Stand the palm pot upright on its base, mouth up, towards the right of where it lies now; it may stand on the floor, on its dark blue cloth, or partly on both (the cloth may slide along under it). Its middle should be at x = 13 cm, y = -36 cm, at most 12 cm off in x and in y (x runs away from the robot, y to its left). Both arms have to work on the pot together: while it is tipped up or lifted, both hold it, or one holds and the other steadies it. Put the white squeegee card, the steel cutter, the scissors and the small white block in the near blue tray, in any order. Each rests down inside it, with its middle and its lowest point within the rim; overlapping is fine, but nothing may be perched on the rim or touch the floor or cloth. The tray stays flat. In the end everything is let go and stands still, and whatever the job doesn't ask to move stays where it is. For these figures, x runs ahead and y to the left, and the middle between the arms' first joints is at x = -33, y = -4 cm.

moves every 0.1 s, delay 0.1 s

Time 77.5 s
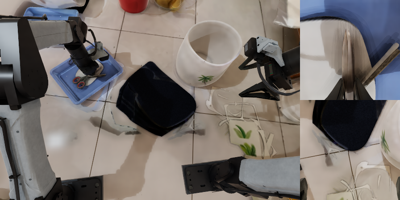C572 R572592295454589499528515595098 L440653328499600499570500429013

L503501503
L502501502
L502500502
L502500501
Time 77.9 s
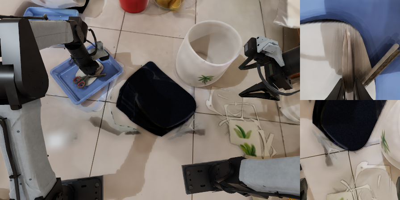C572 R572592295454589499528515595098 L440653329499600499570500429013

hold
hold
hold
L501501500500501500518
L501501500500501500518
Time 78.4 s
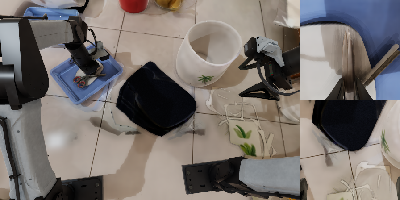C572 R572592295454589499528515595098 L441653329500600499570500428015

L500500500500500500514
L499500498
L498500498
L498500498
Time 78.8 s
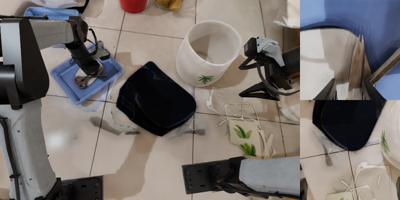C572 R572592295454589499528515595098 L441653330500600500569500428029

L498491497
L497482497
L495469493500498501500
L492456493501497501500
L487447489504495501500
